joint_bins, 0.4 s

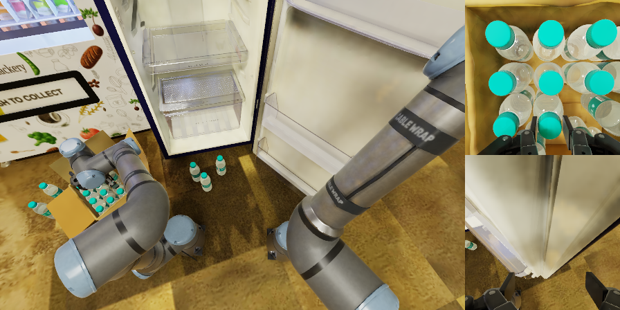R joints -140 -76 -45 -130 112 -45, 151 -451 723, 48 1 -88, -1 -100 -2, 88. L joints 132 -98 123 -114 -90 -101, 201 587 163, -1 0 -100, 61 80 -1, 36. Camera -179 -5 1087, 52 4 -85, 5 -100 -1

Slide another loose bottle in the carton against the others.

128 128 128 128 128 128 255 128 126 100 157 128 128 107
